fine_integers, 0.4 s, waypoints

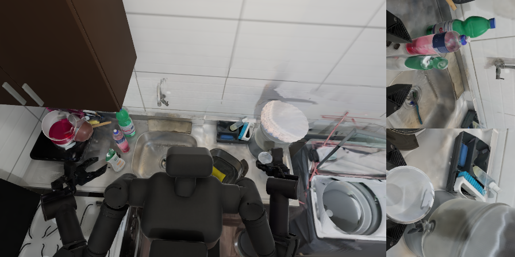R 315 -426 322, 65 7 -76, 18 -98 7, 70. L 227 481 344, 76 -44 -47, -50 -86 0, 66. Camera -188 -29 1452, 52 2 -85, 7 -100 2
31513,-42585,32216,-29307,-3087,-10862,7028,22739,48092,34397,23968,-6487,14437,6567

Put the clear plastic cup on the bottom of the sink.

38235,-35927,40242,-26320,-3652,-14494,2948,22741,48091,34397,23968,-6500,14444,6584
